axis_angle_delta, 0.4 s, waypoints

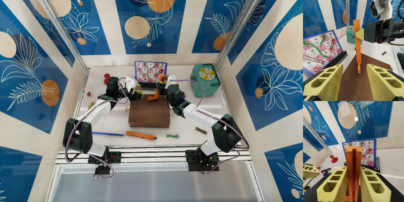R 401 -58 252, 92 35 -20, 28 -91 -31, 22. L 358 68 235, 38 -88 -29, -91 -42 8, 51. Camera -146 7 973, 50 0 -87, -2 -100 -1

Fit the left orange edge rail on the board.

right position: -0.1 2.4 2.9; rotation: 0.60 -0.63 0.49 7.4; gripper: 0.0
left position: 0.3 -1.5 0.9; rotation: -0.53 -0.75 0.39 3.8; gripper: 5.0
